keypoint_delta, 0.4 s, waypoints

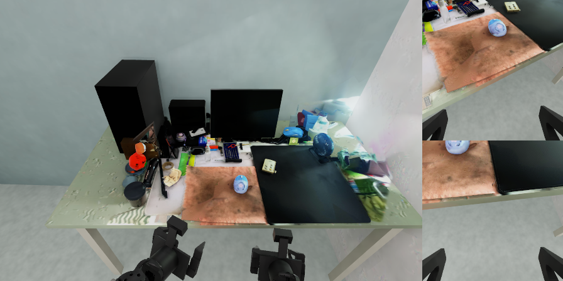R 183 643 259, 10 62 78, 99 0 -13, 90. L -62 578 269, 43 50 75, 87 0 -49, 89. Base. Head 0 40. Camera 742, 0 64 77, 100 0 0

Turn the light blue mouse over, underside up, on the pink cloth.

R500500500504500499496501500 L500500500 B519504500
